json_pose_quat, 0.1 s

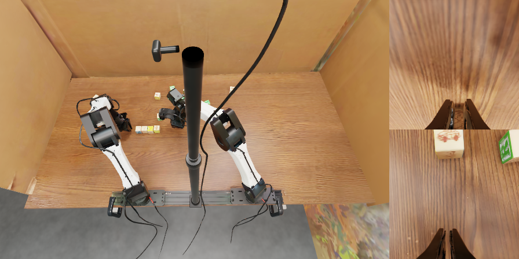R 358 119 64, 2 39 -92, 100 -9 -2, 7. L 361 365 27, -1 -29 -96, 100 1 -2, 6. Camera -172 -8 989, 48 2 -88, -1 -100 -2
{"right": {"position": [0.358, 0.119, 0.064], "rotation": [0.142, -0.726, -0.658, -0.144], "gripper": 0.007}, "left": {"position": [0.361, 0.365, 0.027], "rotation": [0.100, 0.694, 0.705, -0.109], "gripper": 0.006}}

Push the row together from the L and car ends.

{"right": {"position": [0.361, 0.173, 0.036], "rotation": [0.149, -0.692, -0.693, -0.137], "gripper": 0.006}, "left": {"position": [0.362, 0.361, 0.027], "rotation": [0.106, 0.697, 0.700, -0.110], "gripper": 0.005}}
